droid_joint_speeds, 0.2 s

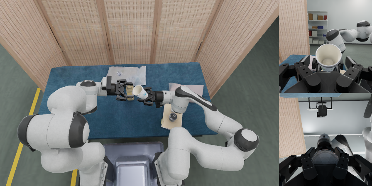R joints -102 86 74 -154 15 137 19, 382 -70 268, -1 99 17, -100 -1 2, 51. L joints 9 -11 -14 -151 -90 96 95, 385 -26 336, -1 -99 -12, -100 1 1, 85. Camera -171 -34 1225, 51 -3 -86, -5 -100 1

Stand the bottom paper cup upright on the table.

[0.02, -0.06, 0.01, 0.01, 0.11, -0.03, -0.08, 0.40, 0.00, 0.00, 0.01, 0.00, 0.01, 0.00, 0.00, 0.00]
